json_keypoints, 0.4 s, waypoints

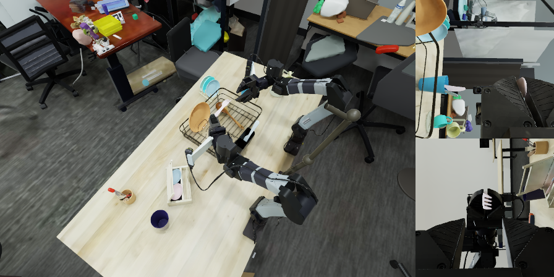R 336 -120 298, 48 88 0, -1 0 -100, 45. L 370 62 293, 72 -69 -1, 1 0 100, 6. Camera 63 583 1060, 29 -46 -84, -85 -53 0
{"right": {"points": [278.2, -225.3, 298.3, 336.4, -120.3, 330.3, 336.0, -120.3, 265.5]}, "left": {"points": [283.7, 144.8, 294.0, 370.3, 61.6, 306.0, 370.0, 61.6, 280.2]}}

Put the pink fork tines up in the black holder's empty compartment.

{"right": {"points": [286.9, -159.3, 294.5, 348.1, -56.8, 329.7, 348.1, -55.4, 263.9]}, "left": {"points": [283.7, 144.8, 294.0, 370.3, 61.6, 303.1, 370.1, 61.6, 283.1]}}
